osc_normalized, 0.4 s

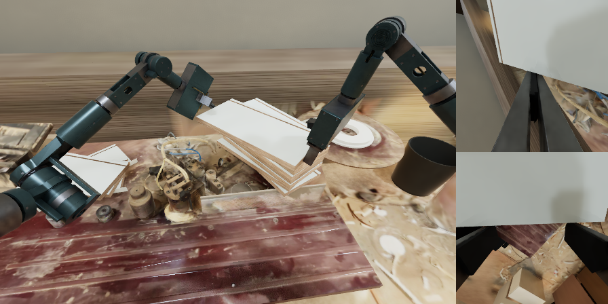R 550 -234 318, 9 11 -99, 75 -66 0, 80. L 801 61 315, 50 -52 -69, -52 46 -72, 0. Base. Camera 105 -1 684, 77 0 -64, 1 -100 0

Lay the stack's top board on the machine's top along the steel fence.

[-0.002, -0.001, 0.007, 0.008, -0.010, 0.014, -1.00, -0.028, -0.009, 0.019, 0.002, -0.002, 0.006, 1.00, -0.006, -0.001, 0.003]
